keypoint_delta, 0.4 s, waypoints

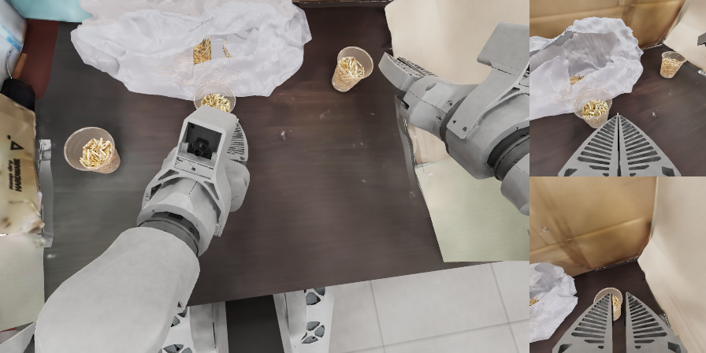R 254 357 297, -9 56 82, 98 18 -2, 20. L 6 425 198, 23 63 74, 96 0 -30, 0. Camera 478, 13 95 27, 99 -13 0

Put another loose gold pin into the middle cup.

R500500500504500500495499500 L469467527502484512502484512
